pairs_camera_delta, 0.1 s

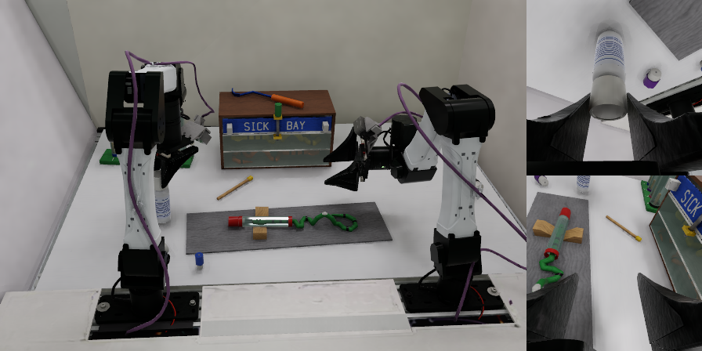R 161 -16 1321, -100 1 5, 3 -73 68, 71. L -242 8 1265, -2 87 50, 76 34 -55, 39. Camera 822, 0 -84 -55

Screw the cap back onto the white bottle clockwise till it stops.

R: position x=+0 y=+0 z=+0 grip=+1 | L: position x=+0 y=-1 z=+8 rotation rx=+1.6 ry=+0.0 rz=+0.0 grip=-39
